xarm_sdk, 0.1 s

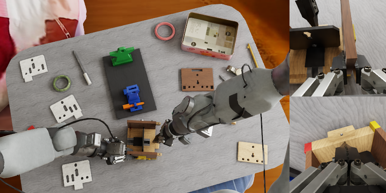R 331 -33 57, 1 48 -88, -87 43 23, 0. L 300 47 66, -22 -67 -71, -95 31 1, 9. Camera 106 63 1254, 31 -9 -95, -26 -97 0
right.set_servo_cartesian([330.8, -32.7, 57.4, 165.5, 24.7, -122.7])
right.set_gripper_position(0)
left.set_servo_cartesian([299.9, 46.5, 66.5, 179.1, -45.2, -107.2])
left.set_gripper_position(73)

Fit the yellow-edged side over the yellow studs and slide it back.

right.set_servo_cartesian([329.3, -38.9, 51.6, 165.8, 23.8, -122.7])
left.set_servo_cartesian([303.7, 55.5, 66.7, 179.4, -44.8, -107.3])
left.set_gripper_position(0)
